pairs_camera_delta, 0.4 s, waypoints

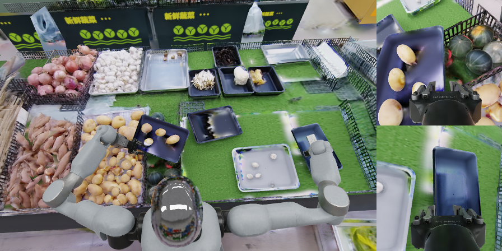R 758 170 1384, 34 16 93, 90 -34 -27, 43. L -268 158 1384, 56 36 75, -35 92 -18, 35. Camera 1363, -1 -53 -85

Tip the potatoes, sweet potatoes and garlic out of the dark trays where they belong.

R: position x=+1 y=+0 z=+0 rotation rx=-0.1 ry=+0.0 rz=+0.0 grip=+1 | L: position x=+9 y=+13 z=+33 rotation rx=-0.4 ry=-0.3 rz=-0.1 grip=+1
